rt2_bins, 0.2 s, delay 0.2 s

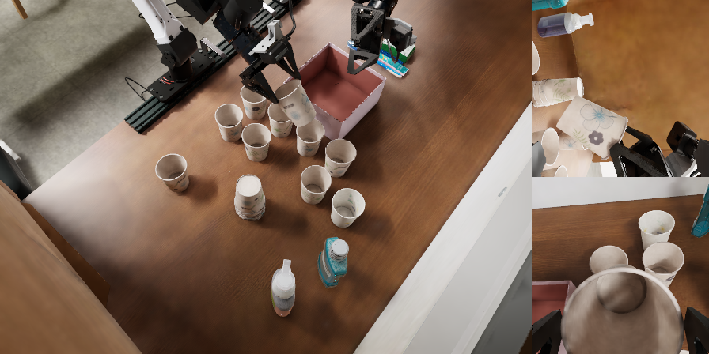R 340 -224 228, 84 3 -55, -1 -100 -7, 71. L 406 -70 249, 24 -97 -2, -15 -6 99, 91. Camera 665 -661 871, -30 35 -89, 76 65 0

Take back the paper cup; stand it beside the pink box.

0 119 116 125 129 141 118 81 128 129 128 141 77 125 10
